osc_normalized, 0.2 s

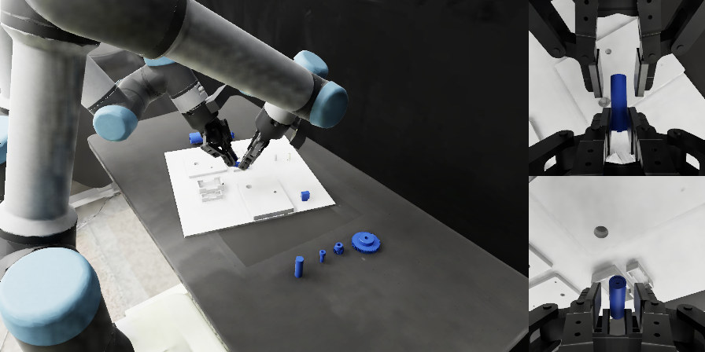R 484 3 116, -33 38 -87, -76 -65 0, 28. L 456 36 118, 33 -39 -86, -77 -64 -1, 13. Camera 19 -702 660, 49 66 -57, 81 -59 0

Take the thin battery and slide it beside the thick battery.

[0.008, -0.007, 0.017, 0.000, 0.000, 0.000, 0.34, 0.000, 0.000, 0.000, 0.000, 0.000, 0.000, 1.00]
